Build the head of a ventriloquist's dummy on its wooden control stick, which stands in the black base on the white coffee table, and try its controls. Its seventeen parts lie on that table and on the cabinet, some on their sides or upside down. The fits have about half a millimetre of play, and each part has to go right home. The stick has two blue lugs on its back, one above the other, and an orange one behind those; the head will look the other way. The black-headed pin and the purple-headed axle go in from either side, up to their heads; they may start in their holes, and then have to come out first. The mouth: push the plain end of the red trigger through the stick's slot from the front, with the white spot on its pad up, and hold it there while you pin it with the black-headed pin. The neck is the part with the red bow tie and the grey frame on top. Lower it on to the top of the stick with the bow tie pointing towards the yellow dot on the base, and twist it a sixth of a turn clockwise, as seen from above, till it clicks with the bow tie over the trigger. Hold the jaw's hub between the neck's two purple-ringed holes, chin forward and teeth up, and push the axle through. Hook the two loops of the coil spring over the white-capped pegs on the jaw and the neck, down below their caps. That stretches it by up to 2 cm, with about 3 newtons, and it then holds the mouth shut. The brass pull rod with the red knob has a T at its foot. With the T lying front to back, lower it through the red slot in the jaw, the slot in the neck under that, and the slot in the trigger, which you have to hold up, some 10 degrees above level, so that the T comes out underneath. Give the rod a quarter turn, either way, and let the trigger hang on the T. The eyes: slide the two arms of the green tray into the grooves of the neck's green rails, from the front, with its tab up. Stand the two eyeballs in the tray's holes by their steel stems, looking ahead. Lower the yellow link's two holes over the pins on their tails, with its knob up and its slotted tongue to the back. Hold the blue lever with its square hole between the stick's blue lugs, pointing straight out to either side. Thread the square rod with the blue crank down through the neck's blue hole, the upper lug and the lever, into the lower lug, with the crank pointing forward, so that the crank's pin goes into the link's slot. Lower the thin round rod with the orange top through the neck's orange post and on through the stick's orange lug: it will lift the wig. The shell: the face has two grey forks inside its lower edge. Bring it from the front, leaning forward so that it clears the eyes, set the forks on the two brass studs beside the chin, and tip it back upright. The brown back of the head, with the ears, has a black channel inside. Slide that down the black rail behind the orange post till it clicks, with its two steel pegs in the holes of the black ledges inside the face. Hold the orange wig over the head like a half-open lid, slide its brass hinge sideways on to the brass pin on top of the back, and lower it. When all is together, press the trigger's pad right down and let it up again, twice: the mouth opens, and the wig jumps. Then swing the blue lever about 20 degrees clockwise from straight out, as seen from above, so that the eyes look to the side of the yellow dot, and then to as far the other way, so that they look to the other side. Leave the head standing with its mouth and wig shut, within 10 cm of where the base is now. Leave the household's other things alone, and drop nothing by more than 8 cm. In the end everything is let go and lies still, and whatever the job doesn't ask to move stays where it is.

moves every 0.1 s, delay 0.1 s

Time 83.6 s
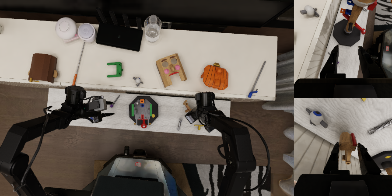C587 R559732245497600504421501439036 L464705251577563506519487403042

R499496501 L498525497496493507495
R499498501 L495530501495488510495
L494534500496486511495
L493536497496486511500
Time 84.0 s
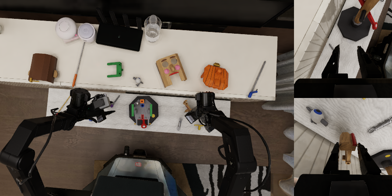C587 R559731246497600505421501439036 L462715252567573514536485408037

L491533496496486511495
L491530497497486510500
L490526497498485509495
L490523495498486508500
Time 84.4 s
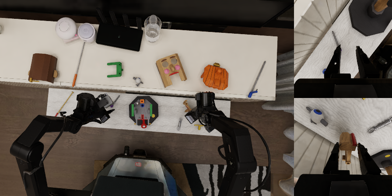C587 R559731246497600505421501439036 L457729252549584525559489420031

L494516495499491505500
L495512495499492505500
L493510497500491505500
L494509496500492504500
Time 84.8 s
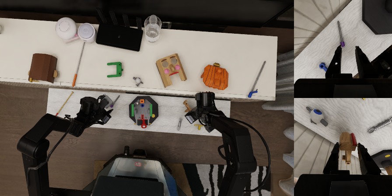C587 R559731246497600505421501439036 L454733252539587530570493428030

L495509496500493503500
L498506496500497502500
L497502496500497502500
L495500496500495502500
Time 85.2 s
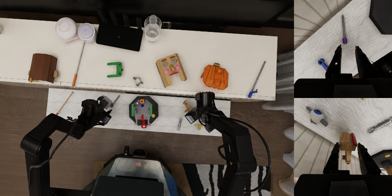C587 R559731246497600505421501439036 L452736251533589533575497434030

L494499496501494502500
L495499496501494502500
L498499497500497501500
hold
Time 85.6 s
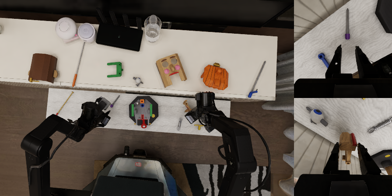C587 R559731246497600505421501439036 L449736249527589535580499440030

hold
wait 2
L502508504500499501500
L502515506
L502517506
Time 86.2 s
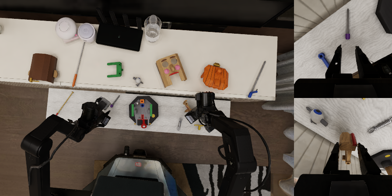C587 R559731246497600505421501439036 L449738250527589536581500441030

L502516504
L502512505
L502510505
L501507503
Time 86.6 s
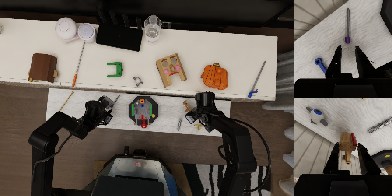C587 R559731246497600505421501439036 L451743251526590535581500441030

L500507503
L500507503
L500509503
L500509503
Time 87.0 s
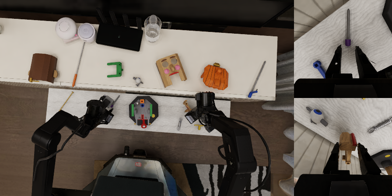C587 R559731246497600505421501439036 L451744252526590535581500441030

L500507502
L499504502500500500470
L499502501500500500470
L498501501500499501484
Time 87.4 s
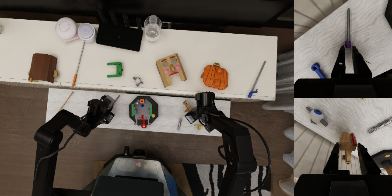C587 R559731246497600505421501439036 L452746252526590535581500441014

L498501501500499501489
L499501501500500500489
L499501500500500500489
hold
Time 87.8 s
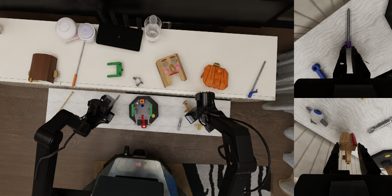C587 R559731246497600505421501439036 L452746253526590536581500441012

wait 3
R498498500501496501490 L500487499
R495496501502492502490 L501473499
R493495501503489502490 L500462495502502499490
R492494501503487502490 L499458490504504499490
R493495501503489502490 L498468486502504500490
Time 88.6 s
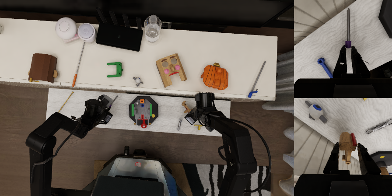C587 R558730245496600506429501430036 L450737252526590536580500441012

R492494502503488503490 L501468486505507501490
R492494502504485503490 L503465487508511502490
R493494501504488502490 L504469488507510502490
R492493501504487502490 L506470493508511502490
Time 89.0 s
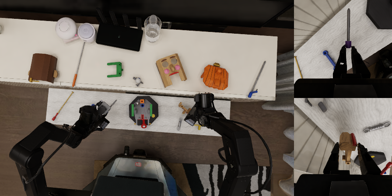C587 R555729245492599508443502418036 L450726246528588539574506433012

R490493501505483503490 L508470494510514503490
R489492501506481503490 L511470495512516503490
R489491501506481503490 L512470498512516503490
R488491500506481503490 L513473499512515503490
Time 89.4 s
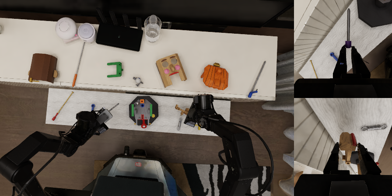C587 R552727245487598512464506407036 L452716245532584545558520421012

R489491501507482503490 L513473500512514503490
R489491500507482503490 L514475501513514504490
R489490500507481503490 L514475501513514504490
R488490501508481502490 L515475502513514504490
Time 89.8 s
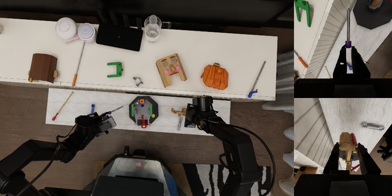C587 R547724245479597516493515401036 L457706245537577552537539416012

R488490501508482502490 L514475502513514504490
R488490500508482503490 L515474504514513504490
R489490499508482503490 L516473504514513504490
R489490499509482502490 L516473503514513504490
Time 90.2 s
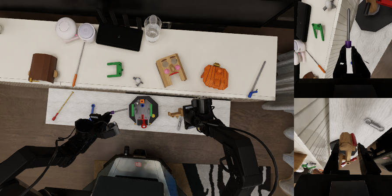C587 R544721245474595519516524404036 L461699246541571557519554418012

R489490499509482502490 L515474504514512504490
R488489499509482502490 L513478503512509503490
R488489499509482502490 L511481502510507503490
R488489499510483503490 L507487501506504501490
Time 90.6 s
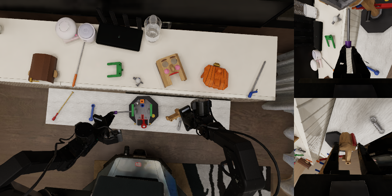C587 R539718244466591522542536417036 L466691246545564562501569427012

R489489498510483503490 L504492501
R489489497510483502490 L502495501
R489488498510483502490 L502496501
R488488497510483502490 L502496501
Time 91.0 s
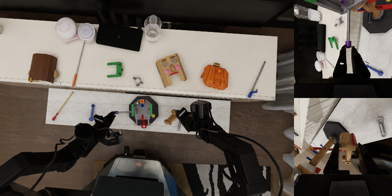C587 R535715243458587524560547435036 L467690247546563562501570428012

R489488497511483502490 L502496500
R489488497511483502490 L502497500
R489488497511483502490 L501498500
R489488496511483502490
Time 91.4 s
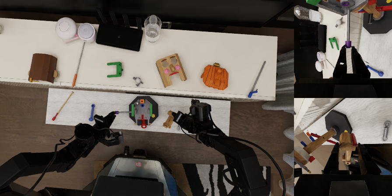C587 R531711241451583525573555459036 L467689247547563562501570429012

R489488496512483502490
R489488495512484502490
R490487495512484502490
R490487495512484502490
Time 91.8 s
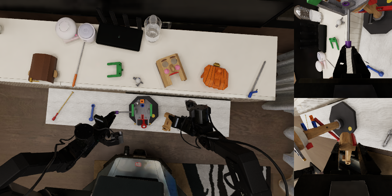C587 R528708240445579525578560483036 L467689247547563563501570429012

R490487495512484502490
R490488495512486502490
R492489495510488502490
R494491496509490502490
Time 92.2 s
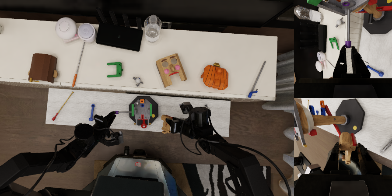C587 R524704237438574525578562512036 L467689247547562563501570429012

R496494498505495501490
R496494498504495501490
R495493497506492501490
R495492497508491501490
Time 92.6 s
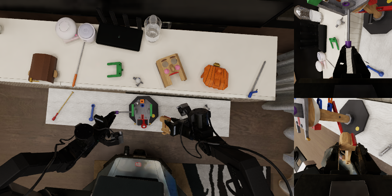C587 R523702237435572525576561522036 L467689247547562563501570429012

R495493497507493501490
R497495498503496502490
R498496499
R499498500
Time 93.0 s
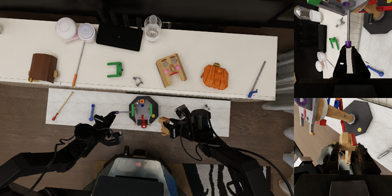C587 R522701235433570524573560532036 L467689247547562563501570429012

hold
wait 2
R497495498507494501490
R495491495513488501490 L501500500
R493489492514486501490
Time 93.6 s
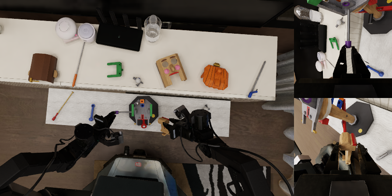C587 R521700235431568524571558540036 L467689247547562563501570429012

R492488491514485501490
R492488491514485501490
R492489491514486501490
R492489491514487502490
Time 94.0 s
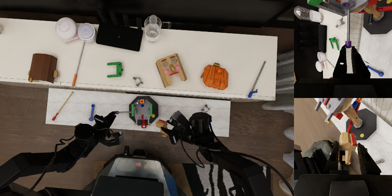C587 R518695231425563521558546567036 L467689247547562563501570429012

R493489491514486502490
R494489490514486502490
R494489490514487501490
R494489490515487501490
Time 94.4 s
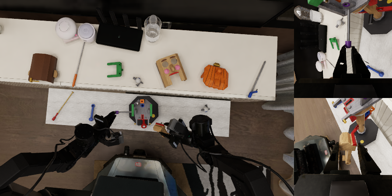C587 R516692228421558518544533583036 L467689247547562563501571429012

R493489490515487502490
R494489490515488502490
R494490489515488502490
R495489489516487502490
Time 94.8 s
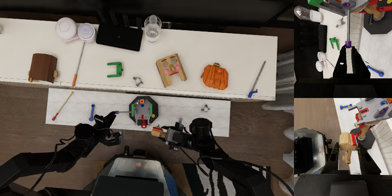C587 R514688224416553515525512596036 L467689247547562563501571429012

R495490489516487502490
R495490491515489503490
R495490491515489503490
R494489492516489503490
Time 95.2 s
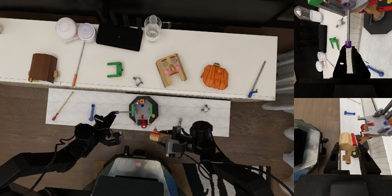C587 R512685221413548512509493599036 L467689247547562563501571429012

R494489493516489504490
R494488494517489505490
R494489495517490504490
R493489497517491505490
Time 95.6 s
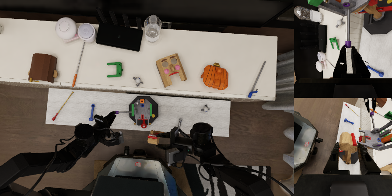C587 R510681219409541508493467594036 L467689247547562563501571429012

R492488499517491506490
R492489500516491506490
R492490501516491506490
R492491504517492507490
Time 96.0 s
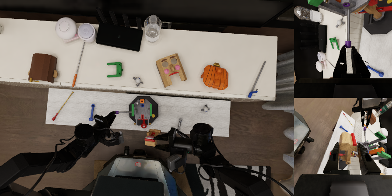C587 R507676218405532504485445582036 L467689247547562563501571429012

R492493506517493507490
R493497508517494507490
R493499510518495506490
R493504513518496506490
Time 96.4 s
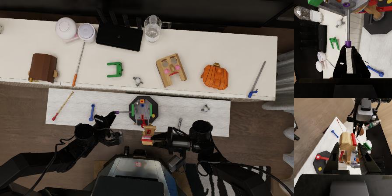C587 R504673221402522502485424563036 L467689247547562563501571429012

R493507514518496506490
R494511514517496506490
R494514514517497505490
R495515513518497505490
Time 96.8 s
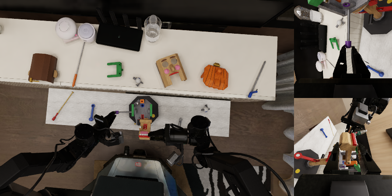C587 R502674226401513501489409540036 L467689247547562563501571429012

R496516511518497505490
R497517510517497505490
R497517508516497505490
R498514506510498503490
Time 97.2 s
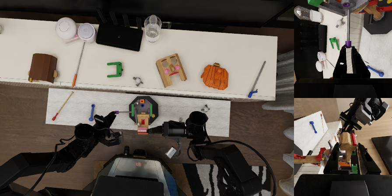C587 R500677230400506499494402517036 L467689247547562563501571429012

R499513504508499502490
R499511503509499502490
R499510503510499502490
R499510503507499502490
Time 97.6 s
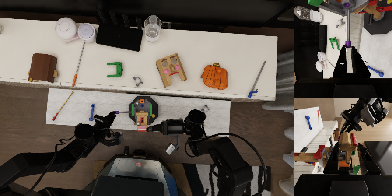C587 R500681231400502498498400501036 L467689247547562563501571429012

R500509502508499502490
R500510502509499502490
R500508501506499501490
R500506501
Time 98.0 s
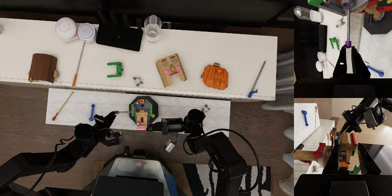C587 R499683232400500496500400490036 L467689247547562563501571429012

R501503501
hold
hold
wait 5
R498500503499501500490
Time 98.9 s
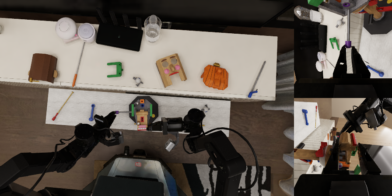C587 R500683232400500496500401490036 L467689247547562563501571429012

R497500506499503500490
R498500505
R499500502
hold
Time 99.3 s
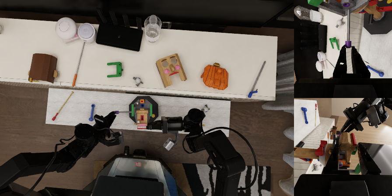C587 R500684233400500498500400490036 L467689247547562563501571429012

hold
hold
hold
hold
hold
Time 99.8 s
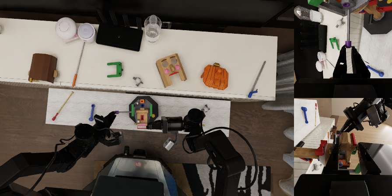C587 R500684234400500499500400490036 L467689247547562563501571429012

R500502500
R501504500
R501503500
R500503500
R500502500
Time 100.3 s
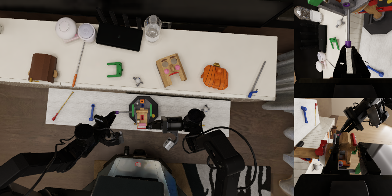C587 R499684234400500499500401490036 L467689247547562563501571429012

R500502499
R500502499
R500502499
R500502499
hold
R500504500
R500507500
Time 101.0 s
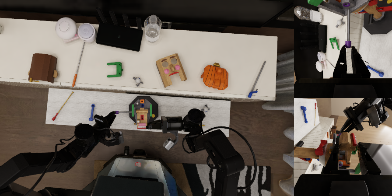C587 R499684234400499498501401489036 L467689247547562563501571429012

R500508500
R500500500500500500490
hold
R500500500
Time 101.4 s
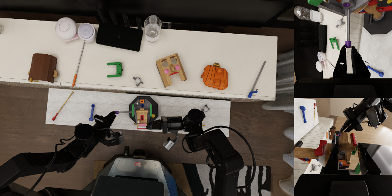C587 R499684234400498498502401488036 L467689247547562563501571429012

hold
R500498498501500500490
R499497496
R499497497
R500497498
R500497499
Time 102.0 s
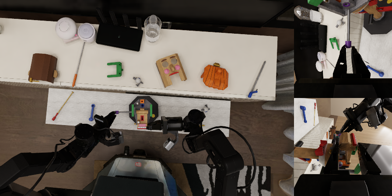C587 R500684233400499498501401488036 L467689247547562563501571429012

R500498499
R500498500
R500498500
R500498500
hold
R501501501499500499490
R502504503498501498490
R502505505497501497490
R502503504
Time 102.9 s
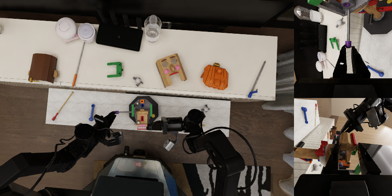C587 R500684233400500498500401489036 L467689247547562563501571429012

R501502503
R501502503
R501502503
R501502503
R501502503
R501502503
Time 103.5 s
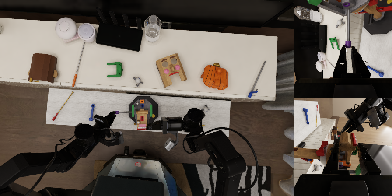C587 R500684233400501497499400490036 L467689247547562563501571429012

R501502502
R501502501
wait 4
R499502498
R498502495
R498501496
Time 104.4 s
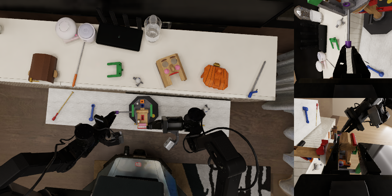C587 R500684234400501498499401489036 L467689247547562563501571429012

R498501497
R498501497
R498501497
R498501497
R498501497
R498501497
R498501497
R500503499
R501506501
R500506500
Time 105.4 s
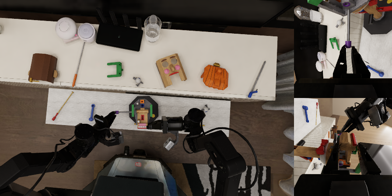C587 R500684234400501499499401489036 L467689247547562563501571429012

R500509500
R500500500500500500490
hold
R500500500
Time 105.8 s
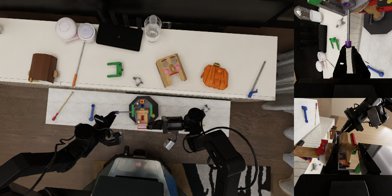C587 R500684234400500498500401488036 L467689247547562563501571429012

R500499500
R500498500
R500497500
R500497499
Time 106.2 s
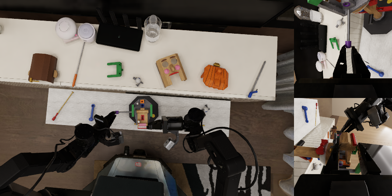C587 R500684234400501498500401488036 L467689247547562563501571429012

R500497499
R500497499
R500497499
R499496497501499501490
R499494495
